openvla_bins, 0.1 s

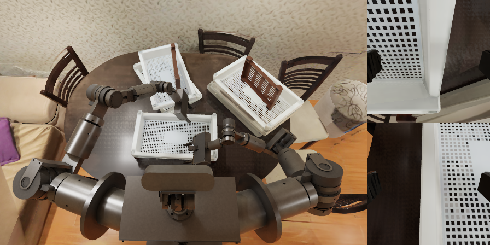R 15 176 1223, -66 30 69, 6 -89 45, 96. L 36 -51 1371, 39 44 81, 8 -89 45, 96. Camera 1325, -2 -45 -89

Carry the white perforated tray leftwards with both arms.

128 128 128 128 128 128 255 128 128 128 128 128 128 254
